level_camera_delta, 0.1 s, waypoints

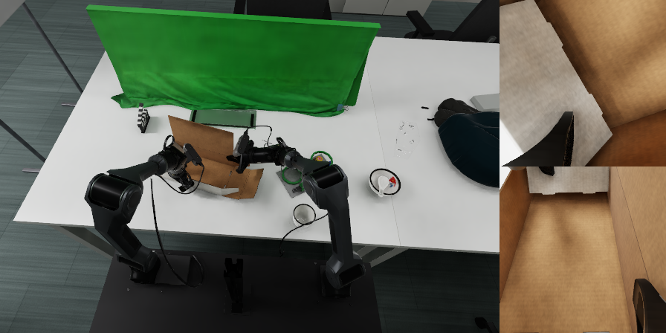R -56 870 577, -81 52 26, 31 1 95, 3. L -254 895 508, -18 95 25, 61 31 -73, 100. Camera 934, 2 85 52, 100 -2 0

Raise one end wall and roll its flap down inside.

R496501495499497501497 L499506495497499501501
